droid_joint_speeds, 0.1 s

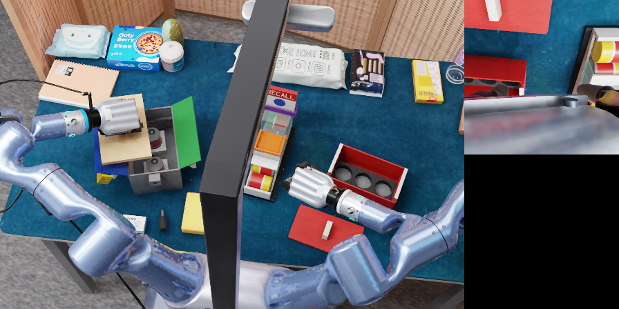R joints 40 -58 -1 -113 -109 52 -51, 318 -149 155, 42 -6 -91, 15 99 0, 77, tips -23 59 137, -29 153 136, -29 83 76, -47 87 73, -63 88 64. L joints -41 -53 7 -64 129 75 -5, 402 349 183, 13 12 -98, 35 -94 -7, 13, tips 31 91 130, 37 124 129, 36 85 76, 53 87 71, 71 91 66. Camera -339 -48 1463, 48 7 -87, 15 -99 0

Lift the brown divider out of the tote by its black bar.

[0.00, 0.00, 0.00, 0.00, 0.00, 0.00, 0.00, 0.17, 0.000, 0.000, 0.000, 0.000, 0.000, 0.000, 0.000, 0.000, 0.000, 0.000, 0.000, 0.000, 0.000, 0.000, 0.000, 0.12, 0.26, 0.08, 0.02, 0.06, 0.13, -0.11, 1.00, 0.000, 0.000, 0.000, 0.000, 0.000, 0.000, 0.000, 0.000, 0.000, 0.000, 0.000, 0.000, 0.000, 0.000, 0.000]
